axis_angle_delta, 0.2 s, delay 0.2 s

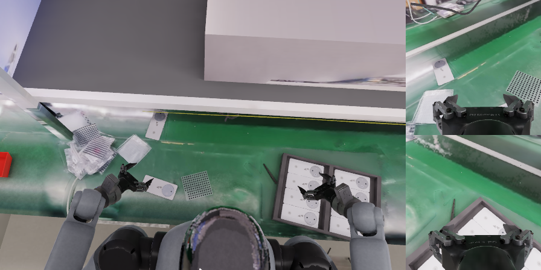R 310 -384 147, 58 28 -76, 54 -84 10, 102. L 299 283 163, 60 -40 -69, -59 -80 -5, 94. Camera 15 35 1279, 38 2 -92, 6 -100 1

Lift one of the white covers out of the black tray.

right position: 0.5 -3.7 -2.7; rotation: -0.54 0.47 0.70 17.8
left position: 0.3 -3.3 -1.2; rotation: 0.34 0.22 -0.92 16.2; gripper: 9.4
